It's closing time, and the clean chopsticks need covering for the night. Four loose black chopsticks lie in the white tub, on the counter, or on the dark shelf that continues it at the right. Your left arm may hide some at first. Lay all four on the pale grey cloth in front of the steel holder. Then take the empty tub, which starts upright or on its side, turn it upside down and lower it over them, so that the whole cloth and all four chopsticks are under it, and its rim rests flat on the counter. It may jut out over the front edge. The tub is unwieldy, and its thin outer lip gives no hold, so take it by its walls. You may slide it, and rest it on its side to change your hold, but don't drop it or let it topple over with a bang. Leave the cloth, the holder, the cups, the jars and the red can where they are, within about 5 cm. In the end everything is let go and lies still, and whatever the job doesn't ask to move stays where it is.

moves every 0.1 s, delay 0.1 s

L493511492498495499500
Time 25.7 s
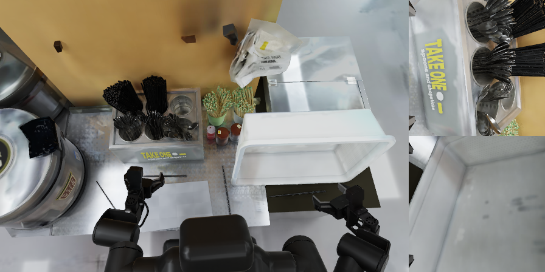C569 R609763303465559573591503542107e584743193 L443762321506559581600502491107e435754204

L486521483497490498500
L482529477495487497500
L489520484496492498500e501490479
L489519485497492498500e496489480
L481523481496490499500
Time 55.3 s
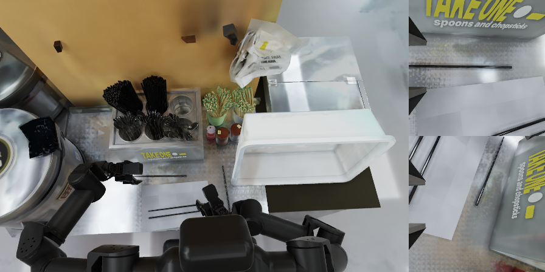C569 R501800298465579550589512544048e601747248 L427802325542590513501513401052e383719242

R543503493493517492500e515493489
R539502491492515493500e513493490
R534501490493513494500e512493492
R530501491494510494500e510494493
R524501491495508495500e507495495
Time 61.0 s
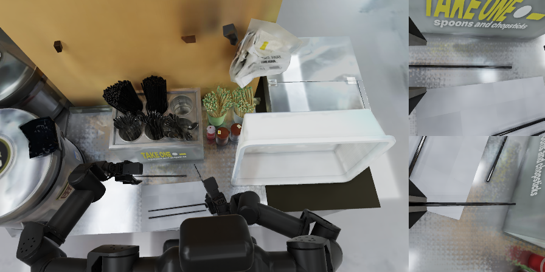C569 R497808304467584544583503556005e594748257 L427802325542590513501513401052e383719242

R458500497505467497496e475497534
R469502496504469495496e476494532
R480505498503473492496e478493530
R488505500502479491496e480492526
R494503501502485493496e484493519
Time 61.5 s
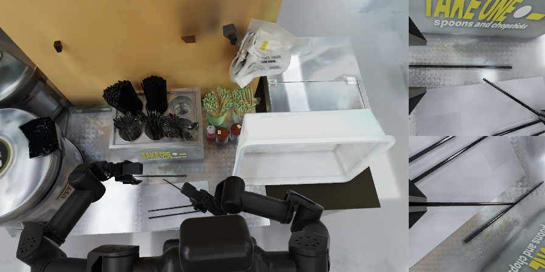C569 R483810302457586527544494589005e584747271 L427802325542590513501513401052e383719242

R498502502501491495496e491495511
R499501501501496498496e496498505
hold
hold
hold
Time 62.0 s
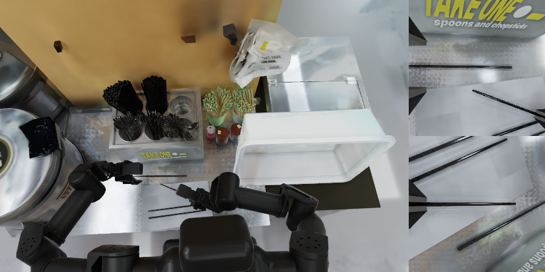C569 R483811303459588525537491593005e580745276 L427802325542590513501513401052e383719242

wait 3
R498500500e499500501
R494500499499497500496e496498504
R489501499498493501496e493496508
R484501499498490501496e491494512
R483501499498488501496e489492514
R482500499498486501496e487491516
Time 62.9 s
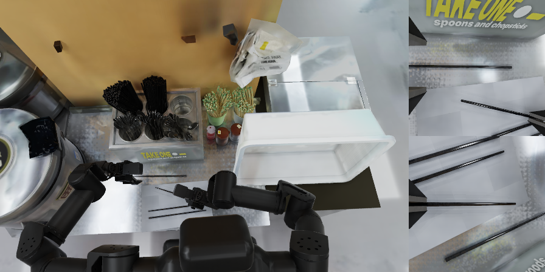C569 R478811302455588517526494596005e578743279 L427802325542590513501513401052e383719242

R485501499498485499496e486489517
R487501499498484498496e485488517
R491500500498484497496e486488516
R495500501499486496496e488488514
R497500501499488497496e490489512
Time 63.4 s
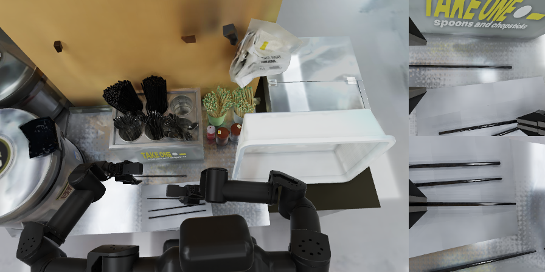C569 R472811301455589500498499600005e572738287 L427802325542590513501513401052e383719242

R499501501499491497496e492492509
R501501502500495497496e495495505
Re497498502
hold
hold
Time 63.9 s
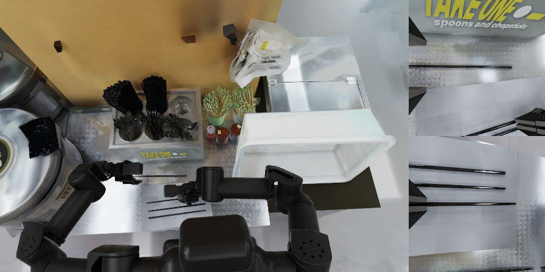C569 R471811301458591494487500599005e569735290 L427802325542590513501513401052e383719242

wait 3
R500506500
R500512500
R500514499
R500513498
R500511499
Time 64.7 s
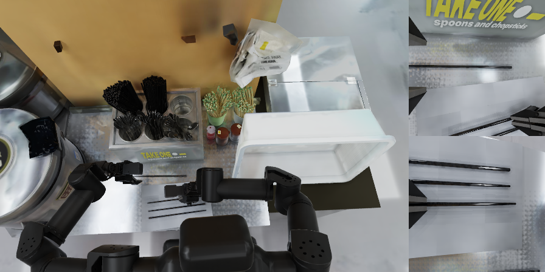C569 R471816301458591494487500599005e568736289 L427802325542590513501513401052e383719242

R500510498
R500508498
R499504498500500501523
R499501499500500501523
R500501500500500500518
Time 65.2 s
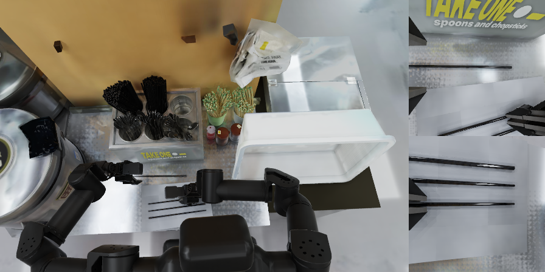C569 R471819301458591494487500599015e568737289 L427802325542590513501513401052e383719242

R501501500500500500505
hold
hold
hold
R500494500500500500522
R500488500500500500522
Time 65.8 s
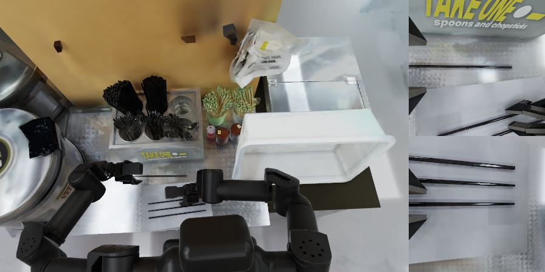C569 R472819301458591494487500599033e568737289 L427802325542590513501513401052e383719242

R499483501500500500515
R499483502
R499483502
R499490502
R499496503
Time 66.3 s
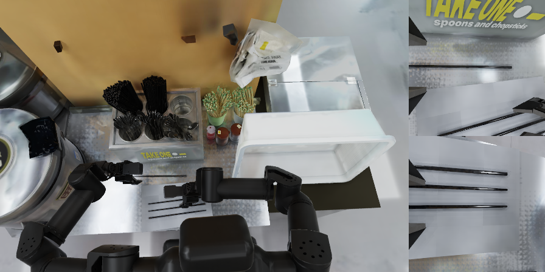C569 R471812300459591494486501599048e569735290 L427802325542590513501513401052e383719242

R500499502
R500499502
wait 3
R499498500499501502500e503502498
R497495496498502504500e507506494
R495491491495504507500e512512487
R493486489493506511500e517517480
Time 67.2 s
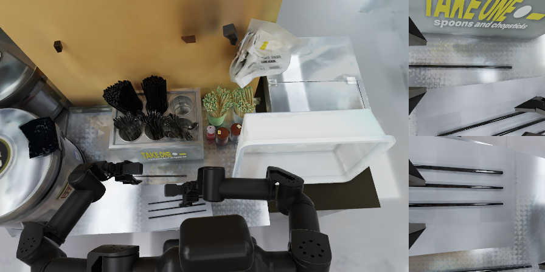C569 R470810300453588493489503599048e572738287 L427802325542590513501513401052e383719242

R496482491492509513500e523520473
R502479495492511515500e528521466
R509477501493513516500e533520460
R521478508495515514500e536518454
R533479512497516513500e538513449
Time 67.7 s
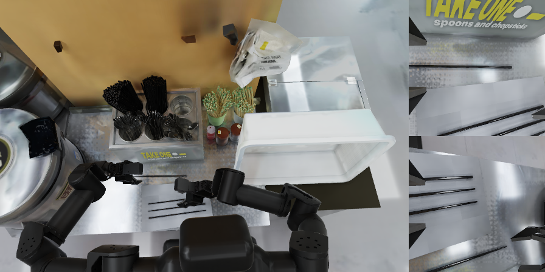C569 R473799300432573497507512599048e586745270 L427802325542590513501513401052e383719242

R545480515499516511500e541507446
R556483517501515508500e541500444
R562483515504514505500e540493445
R567484511506513501500e540486447
R567482506507510498500e538480452
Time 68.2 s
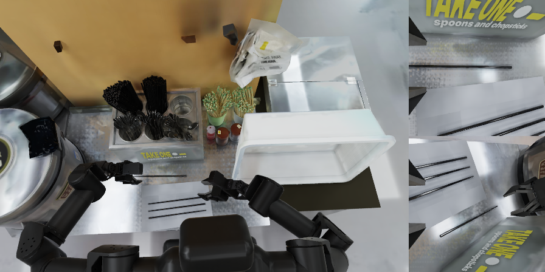C569 R501789308425563519531508595048e604744245 L427802325542590513501513401052e383719242

R562480502509506496500e535475457
R555479498509503495500e532471463
R546479494509501494500e528470470
R537479492508499493500e524471476
R527481490507497494500e519473482
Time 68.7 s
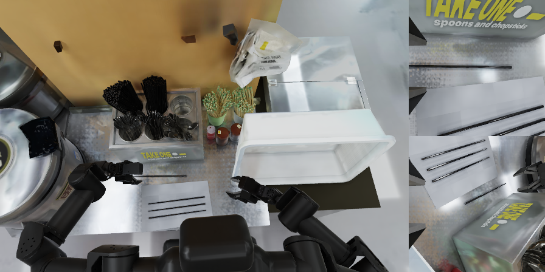C569 R525779308432565532536491593048e618733228 L427802325542590513501513401052e383719242

R519483491506496495500e515477487
R512488492504497496500e511483491
R506493495502498498500e506490495
R502497497e503495497
hold
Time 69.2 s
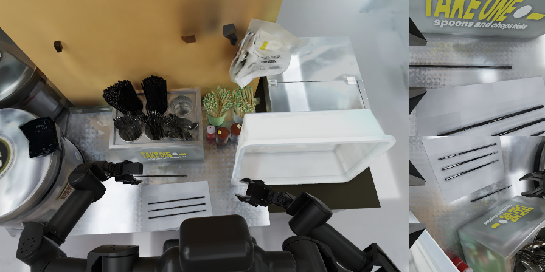C569 R533773305435568534531482593048e624725222 L427802325542590513501513401052e383719242

hold
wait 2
R501496505503502502500e498501494
R506484519510509505500e494503481
R520470535518518507500e488504464
R541457542525525508500e483500449
